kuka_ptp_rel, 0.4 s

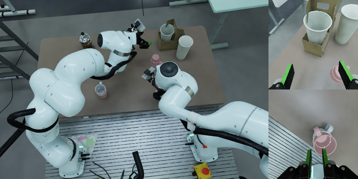R joints 31 -44 20 -157 9 118 2, 220 -161 146, 13 -3 -99, 68 -72 11, 25. L joints -48 20 5 -103 -93 162 105, 576 -125 175, 38 -76 -53, -89 -46 1, 89. Camera -171 10 1131, 40 -2 -92, -10 -99 -2

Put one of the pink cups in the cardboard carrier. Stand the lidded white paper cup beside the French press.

R: PTP_REL {A1 -0.06, A2 1.40, A3 -0.38, A4 1.27, A5 0.06, A6 -1.70, A7 -0.17}
R: GRIP(25.8)
L: PTP_REL {A1 0.43, A2 2.78, A3 -0.99, A4 3.80, A5 -7.34, A6 -0.35, A7 6.50}
